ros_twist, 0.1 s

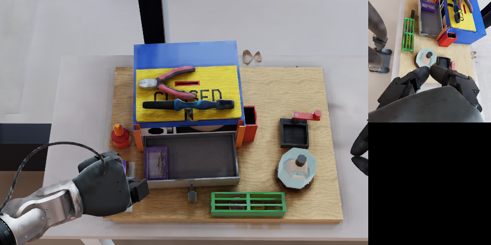R 304 -245 189, 23 63 -74, 95 2 31, 0, tips -10 74 122, -9 82 120, -47 34 57. L 278 146 93, 35 7 -94, 8 -100 -4, 38, tips 27 53 121, 30 100 126, 51 33 44. Camera 3 2 892, 45 3 -89, 4 -100 -1

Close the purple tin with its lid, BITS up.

right_twist: {linear: {x: 0.000, y: 0.000, z: 0.000}, angular: {x: 0.00, y: 0.00, z: 0.00}}
right_gripper: {position: 0.000}
right_thumb: {thumb_x: 0.000, thumb_y: 0.000, thumb_z: 0.000}
right_index: {index_x: 0.000, index_y: 0.000, index_z: 0.000}
right_middle: {middle_x: 0.000, middle_y: 0.000, middle_z: 0.000}
left_twist: {linear: {x: 0.056, y: -0.106, z: -0.004}, angular: {x: 0.00, y: 0.00, z: 0.00}}
left_gripper: {position: 0.000}
left_thumb: {thumb_x: 0.000, thumb_y: 0.000, thumb_z: 0.000}
left_index: {index_x: 0.000, index_y: 0.000, index_z: 0.000}
left_middle: {middle_x: 0.000, middle_y: 0.000, middle_z: 0.000}
